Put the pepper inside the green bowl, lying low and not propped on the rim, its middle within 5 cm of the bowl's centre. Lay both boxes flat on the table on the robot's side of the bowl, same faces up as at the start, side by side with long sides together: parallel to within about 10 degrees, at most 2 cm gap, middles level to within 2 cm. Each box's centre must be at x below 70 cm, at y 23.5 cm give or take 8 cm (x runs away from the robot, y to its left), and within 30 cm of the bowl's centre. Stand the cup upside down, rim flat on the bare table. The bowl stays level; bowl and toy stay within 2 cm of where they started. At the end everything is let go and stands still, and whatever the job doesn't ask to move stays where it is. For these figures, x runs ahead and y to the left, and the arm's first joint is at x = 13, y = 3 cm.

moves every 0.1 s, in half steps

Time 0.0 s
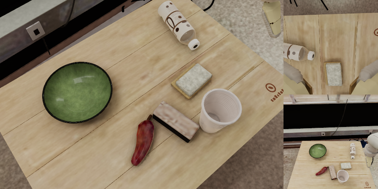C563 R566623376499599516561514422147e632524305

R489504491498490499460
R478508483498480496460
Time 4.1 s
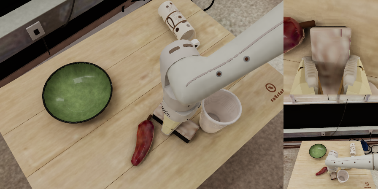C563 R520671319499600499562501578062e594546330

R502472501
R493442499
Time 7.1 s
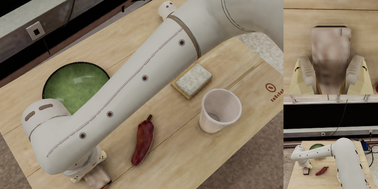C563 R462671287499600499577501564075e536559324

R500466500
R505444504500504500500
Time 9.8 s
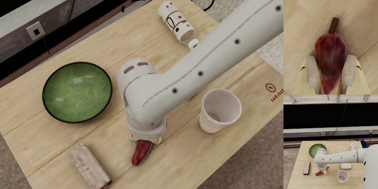C563 R498673307499600500599501484051e573551333

R500500500500500500460
R500500500500500500460
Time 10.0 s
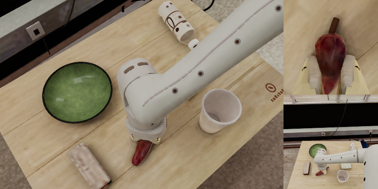C563 R498673307499600500599501484047e573551333

R500500500500500500460
R500500500500500500460
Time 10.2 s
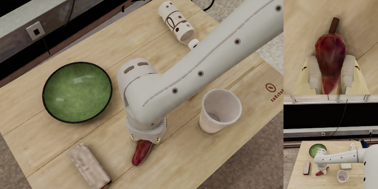C563 R498673307499600500599501484047e573551333

R500486500
R500472500
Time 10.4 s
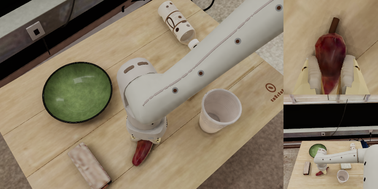C563 R499672307499600499599501484047e574551332

R492454507500504500490
R484446513502510501490
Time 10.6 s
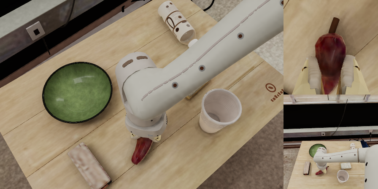C563 R498667307499600499598500482047e575549331

R454442532502526501490
R429442548500540500490
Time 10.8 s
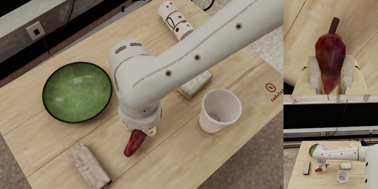C563 R493661311499600499595500470047e573547331

R409448558502550501490
R402452563502556501490
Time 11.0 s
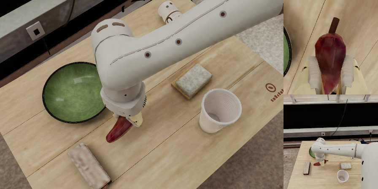C563 R483656318499600500588501452047e569547330

R398458565500556500490
R398466565500556500490
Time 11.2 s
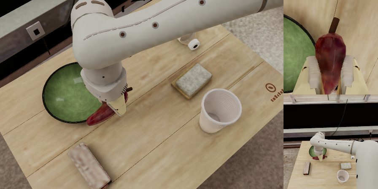C563 R475652324499600500579501438047e564548330

R398480562500556500490
R398488562500556500490
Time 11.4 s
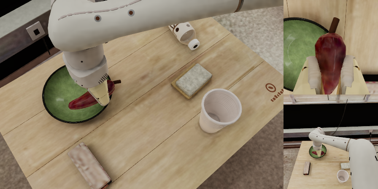C563 R465649331499600501564502423047e556550329

R407512554498552499490
R417532547498544499490
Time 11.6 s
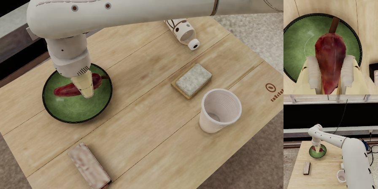C563 R455649338498600501547502412047e548554329

R449564526498526499490e437542493
R475582509500512500490e460536499
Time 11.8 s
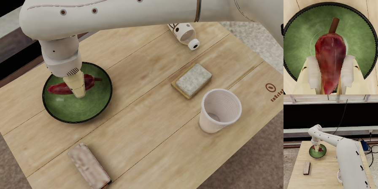C563 R449657341498600501536501407047e541560328

R495572503
R503556500
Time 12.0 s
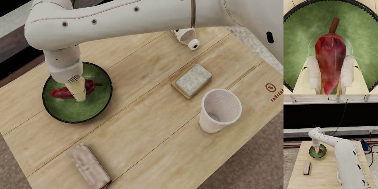C563 R448663342498600501535501406047e539563328

R503536500
R503528500
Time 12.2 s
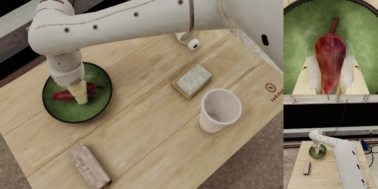C563 R449667342499600501535501406047e538564329

R500514500500500500526
R500506500500500497526
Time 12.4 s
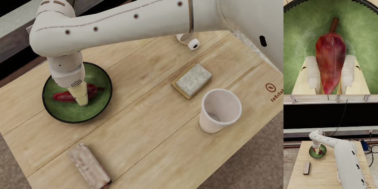C563 R449668342499600501535501406050e538565329

R500502500500500500521
hold
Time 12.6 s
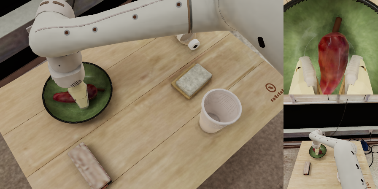C563 R449668342499600501535501406071e538565329

hold
hold
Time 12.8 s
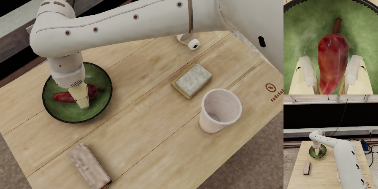C563 R449668342499600501535501406071e538565329

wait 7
R500484500
R500466500
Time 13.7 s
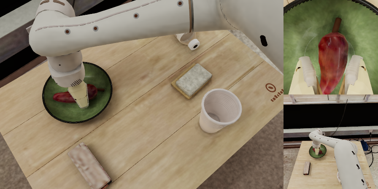C563 R449666342499600501535501406071e539564329

R500440500
R500424500
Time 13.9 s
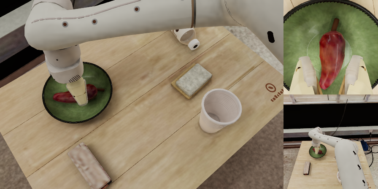C563 R449660341499600501535501406071e540561328

R522432505500496500500
R547450509500494500500
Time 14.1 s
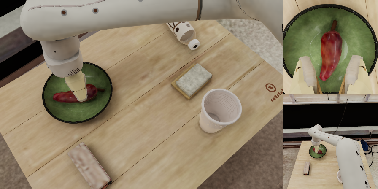C563 R450655341499600501537501407071e541558328

R588468518501492498537
R612476522500488500537
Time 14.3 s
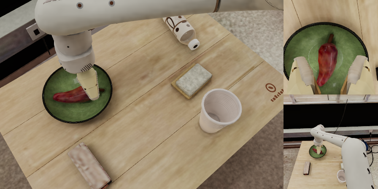C563 R461651343499600501541501409095e551553329

R627486526500486500522
R630492526500486500500e610454506
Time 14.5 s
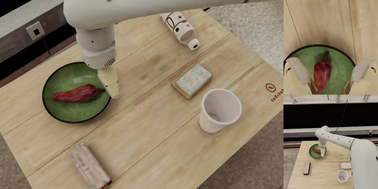C563 R473651345499600501547501412107e562549331

R630498526500486500500e608458502
R632500530501488498500
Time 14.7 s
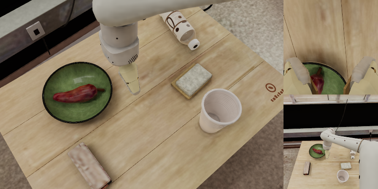C563 R486651347499600501552501414107e573545331

R633504526500488500500
R629506523500488500500
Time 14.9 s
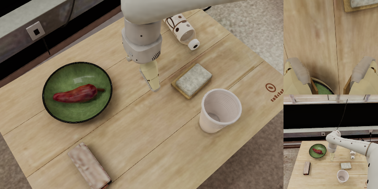C563 R495651349499600501555501417107e581543330

R631510525500488500500
R629514523500486500500
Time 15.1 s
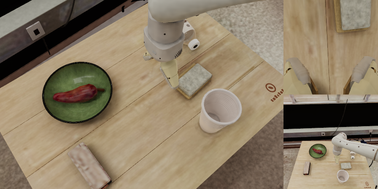C563 R512653351499600501561501421107e594541329

R629520523498488499500
R625522522500488500500
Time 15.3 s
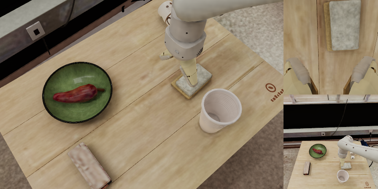C563 R524655353499600501565501424107e603540327

R600528515500492500500
R578530514501494498500
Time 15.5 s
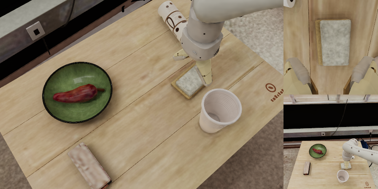C563 R533657355499600501568502426107e609540326

R541536507
R517542501
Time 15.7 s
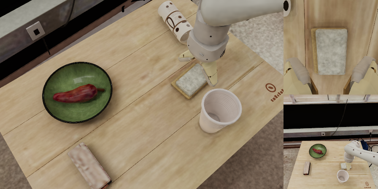C563 R537661356499600502568502427107e611541326

R502528497
R502512497
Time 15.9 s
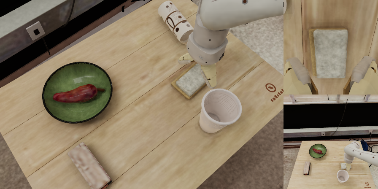C563 R537663355499600501568502427107e611542327

R501504498
R501504498
hold
